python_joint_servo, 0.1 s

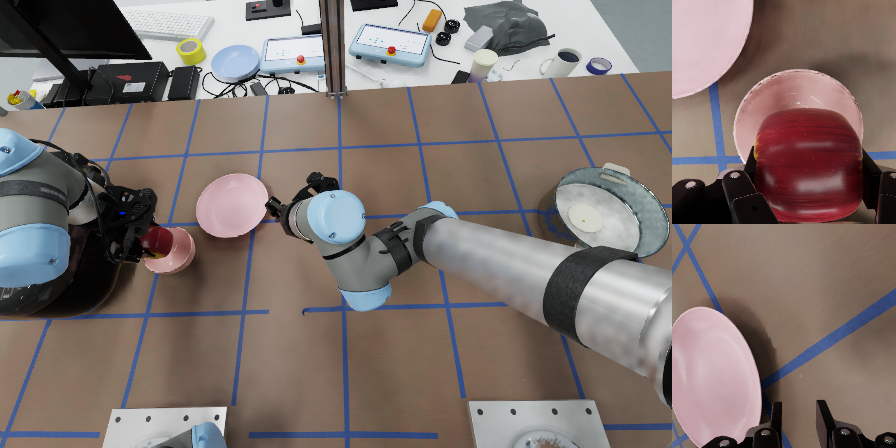R joints 120 -62 111 -173 -78 69, 509 133 85, 35 44 -82, -47 -67 -57, 26. L joints -67 -91 -122 -57 90 114, 458 418 123, 0 0 -100, -100 4 0, 62. Camera 224 -14 694, 41 3 -91, -3 -100 -5
right.servo_j([2.092, -1.078, 1.931, -3.020, -1.362, 1.207])
right.gripper.move(0.026)
left.servo_j([-1.176, -1.583, -2.124, -0.991, 1.567, 1.993])
left.gripper.move(0.062)

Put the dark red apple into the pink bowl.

right.servo_j([2.167, -0.946, 1.834, -3.135, -1.397, 1.343])
right.gripper.move(0.025)
left.gripper.move(0.021)
